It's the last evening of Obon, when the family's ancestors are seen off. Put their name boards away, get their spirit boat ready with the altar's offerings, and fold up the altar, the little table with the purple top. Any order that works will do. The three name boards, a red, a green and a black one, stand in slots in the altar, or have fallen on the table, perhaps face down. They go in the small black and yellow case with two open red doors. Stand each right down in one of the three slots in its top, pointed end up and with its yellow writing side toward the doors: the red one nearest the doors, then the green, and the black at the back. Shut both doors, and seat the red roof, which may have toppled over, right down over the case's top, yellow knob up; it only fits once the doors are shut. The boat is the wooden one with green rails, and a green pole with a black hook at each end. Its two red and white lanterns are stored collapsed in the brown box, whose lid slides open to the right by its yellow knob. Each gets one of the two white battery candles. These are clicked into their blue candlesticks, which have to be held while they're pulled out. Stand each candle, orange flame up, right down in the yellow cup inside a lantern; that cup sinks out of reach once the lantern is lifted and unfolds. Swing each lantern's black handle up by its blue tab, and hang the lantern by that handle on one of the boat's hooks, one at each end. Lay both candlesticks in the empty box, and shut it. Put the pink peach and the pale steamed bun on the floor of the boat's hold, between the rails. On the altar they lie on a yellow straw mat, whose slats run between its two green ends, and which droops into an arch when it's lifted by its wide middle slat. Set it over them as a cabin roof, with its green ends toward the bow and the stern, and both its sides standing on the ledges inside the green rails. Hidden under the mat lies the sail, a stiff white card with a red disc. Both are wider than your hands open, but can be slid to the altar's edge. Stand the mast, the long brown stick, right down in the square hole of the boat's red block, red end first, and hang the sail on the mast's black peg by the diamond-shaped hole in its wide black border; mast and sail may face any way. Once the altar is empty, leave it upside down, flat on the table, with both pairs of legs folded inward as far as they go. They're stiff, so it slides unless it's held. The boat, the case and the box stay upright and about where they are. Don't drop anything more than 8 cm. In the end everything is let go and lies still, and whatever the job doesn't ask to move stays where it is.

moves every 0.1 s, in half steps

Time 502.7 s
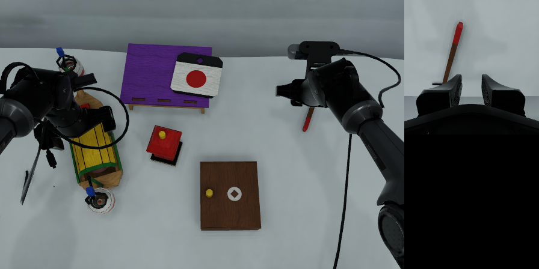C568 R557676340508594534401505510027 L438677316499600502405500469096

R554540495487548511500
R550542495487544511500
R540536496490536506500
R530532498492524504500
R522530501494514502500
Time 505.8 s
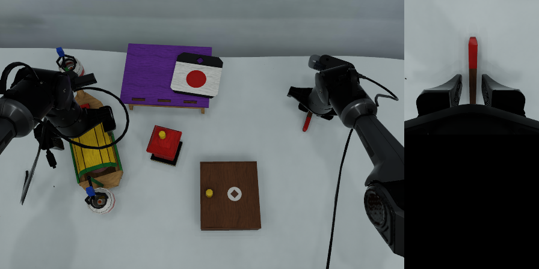C568 R567695341510597522408501539027 L438677316499600502405500469096

R503510510
R501504510
R500498508
R500498508504500498473
R500500506504500498473
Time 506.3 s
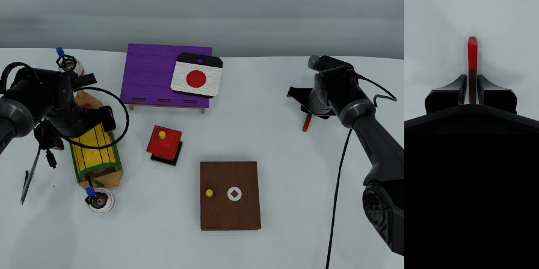C568 R567696342510597522408501540015 L438677316499600502405500469096

R500500506504498500486
R498500504502498500492
R498502500500498500492
R500502500500498500492
hold
hold
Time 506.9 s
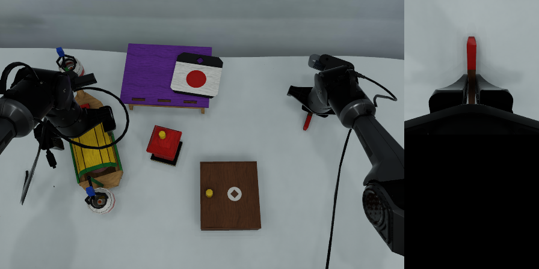C568 R567696343511597524408501539009 L438677316499600502405500469096

hold
hold
R492468496 L522478503502494494500
R486436495500498502492 L546458508503486490500
R480426491500492500492 L565440509505482484495
R474426491500486500492 L577430510507478482495
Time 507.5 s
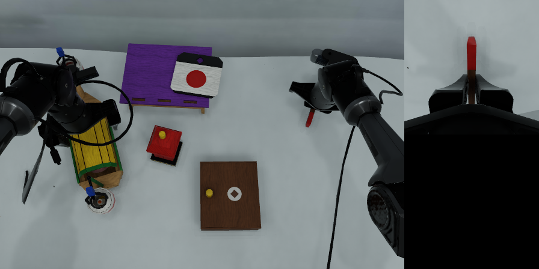C568 R567689343510596525407500537009 L443672317503600505407505464094

R467438490500484500492 L577430508507478482495
R463456490502478498492 L575432508507478480495
R460468492506474498492 L573432508505480480495
R458472498510472497492 L572432506505480480495
R456474504514472497492 L574430506505480480495
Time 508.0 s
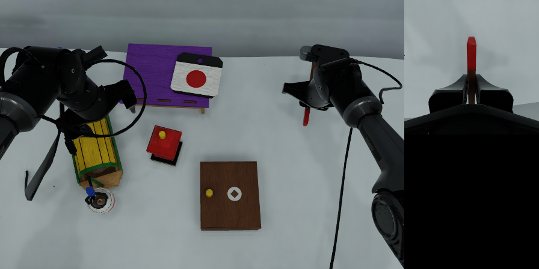C568 R560683341508595529402501522009 L457659319514598512414518451085

R456476506516472497492 L576430504507482478495
R458476504516472497492 L574430504507482478495
R458478504518470497492 L576432504505482476495
R458476502518470497492 L580434506505482476495
R456476502520470497492 L580438504503484476495
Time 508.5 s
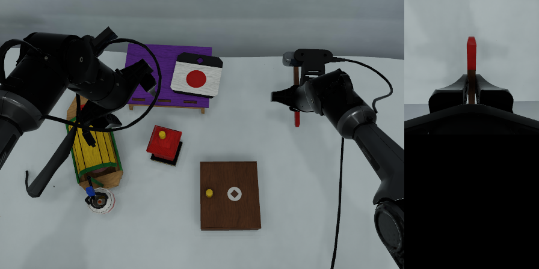C568 R553682341502592539400501503009 L471647320525595518425531442077

R456476500520470497492 L586448498499486476495
R456474500522470497492 L592458493497488476495
R458474500522472497492 L594468491495488476495
R458474498522472497492 L594498495489490479495
R456474496522472497492 L594524499487488481495
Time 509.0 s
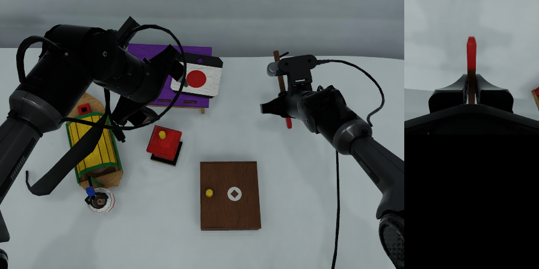C568 R546681339495587549401504484009 L487640320537591520435541435068

R458474496522472497492 L588540504485488483495
R454472492526468499492 L577554510487490487495
R447470489528464499492 L569562517491492488495
R458472492522474499492 L547548516496494492495
R453470490524472499492 L531528510500496494495
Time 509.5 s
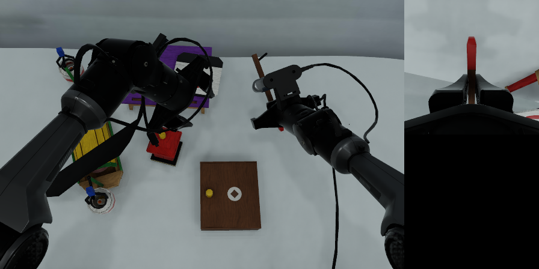C568 R539679336486580558406509466009 L499650320541590515441539429061

R451468484526470499492 L518508507502498496495
R441464479530464498492 L512500505502498496495
R435462477532460498492 L512500501500500498495
R429456476534460498492 L512502501500500498495
R427454476536460498492 L510502501500500498495
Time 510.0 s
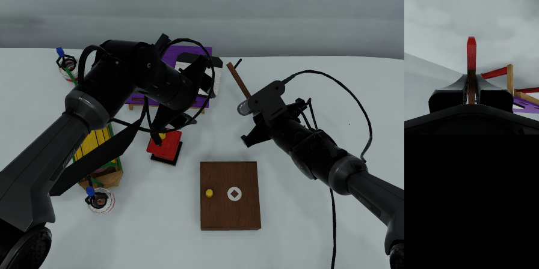C568 R528676330471569566419519445009 L500651321542589516442540429052

R427452474536460500492 L506502502500500498495
R428450472534464502492 L504500502500500498495
R449460481524476503492 L502500502500500500495
R455462480522478501492 L500500502500500500495
R461464482522480501492 L500500500500500500495
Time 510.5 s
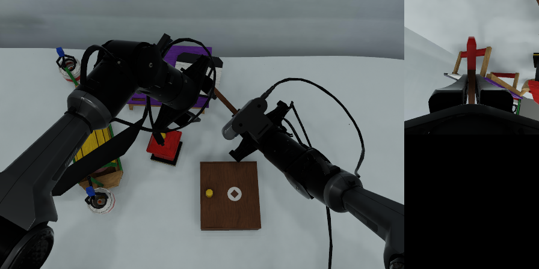C568 R518671325457557570431529434009 L501651321543589516443541429043

R461464480522480501492 L498500500500500500495
R465466484518482501492 L498500500500500500495
R469468486516486501492 L498500498500500500495
R475470489514488503492 L498500498500500500495
R477472489512490503492 L498502498500500500495
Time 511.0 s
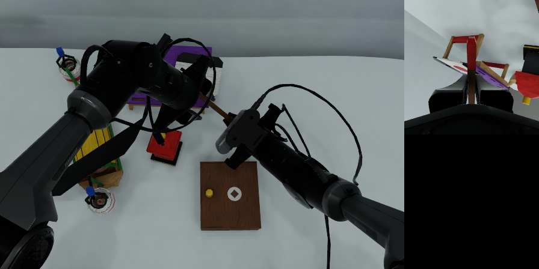C568 R513668322450551570438536430009 L501651321543589516443541429035

R480472491512490503492 L498500500500500500495
R480472491512490503492 L498500498500500500495
R479472489512490503492
R482474491510492503492
R486478495506496502492
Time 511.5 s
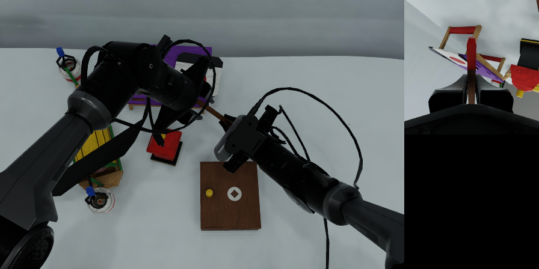C568 R511666320446546570441539429009 L501652321543589516443540429030

R488480499
R490484501
R492486500
R494486500
R494486500
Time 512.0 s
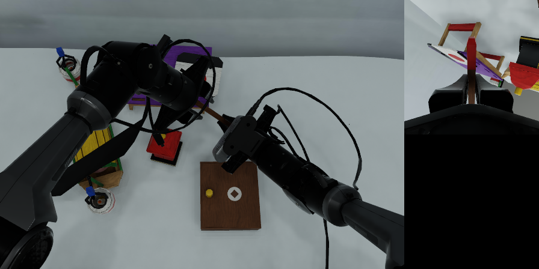C568 R510665320445546570442539429009 L501652321543589516443541429030

R496488502
R498492502
R498496502
hold
hold
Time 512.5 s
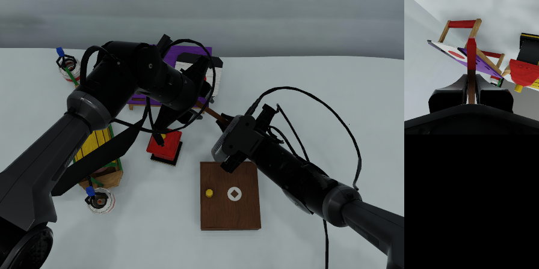C568 R510663320445545570442540429010 L501651321543589516443541429030

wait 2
L506520502500500504500
L510536501
L512544501500498506500
L514552499498500506500
L514550499498500506500
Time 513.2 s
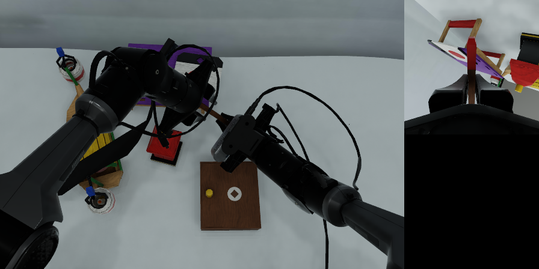C568 R510663320445545570442540429010 L503655322543589517443541429030

L512544501
L510538501
L510534501
L508530500
L508522500
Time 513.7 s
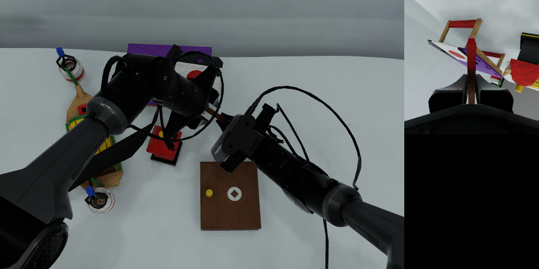C568 R510663320445545570442540429010 L504660322542589517443541429030

L506516500
L508510502500500500471
L508504504500500500471
L508504504500500500485
L508506502498500500492
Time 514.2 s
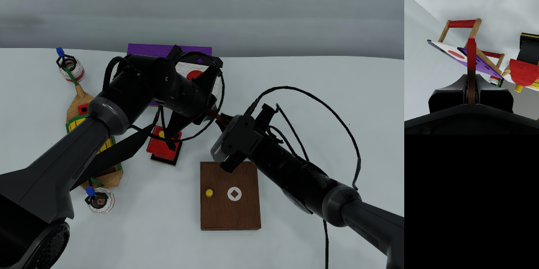C568 R510663320445545570443540429010 L505660322542589518443541429009

L506506502498500500492
L506506500500500500492
L506506500
L506506500
L506506500
L506504500
L506504500
L504504500
L504504500
